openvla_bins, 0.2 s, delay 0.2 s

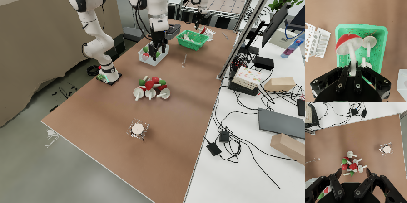R 38 -264 713, 8 60 80, -61 66 -44, 88. L 539 -899 1484, 1 58 81, -60 65 -46, 20. Camera 874, -2 -59 -80

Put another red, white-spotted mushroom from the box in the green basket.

128 128 128 128 128 128 255 129 142 147 128 128 127 0
